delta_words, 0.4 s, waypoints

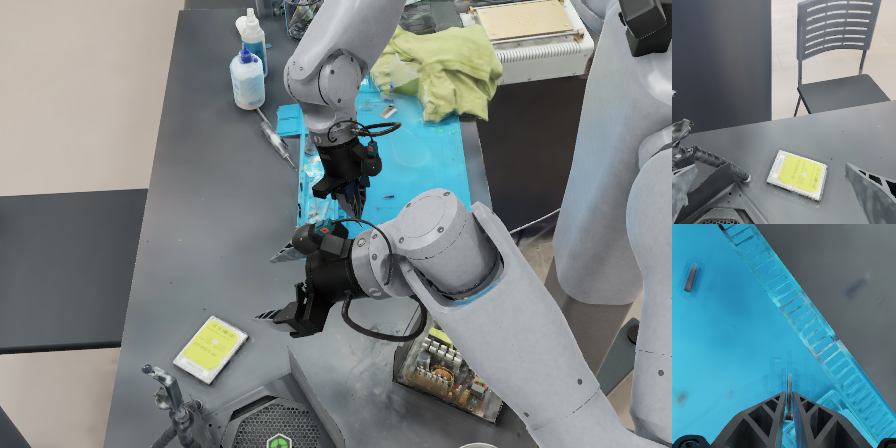R 20 1016 840, 20 93 -32, -62 -14 -77, 3. L -88 794 542, -79 59 18, 21 -2 98, 83. Camera 1056, -1 78 63, 100 1 0

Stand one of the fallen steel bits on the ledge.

R left 41 up 19 away 40 tipaway 17 ccw 17 tipleft 35 close 3
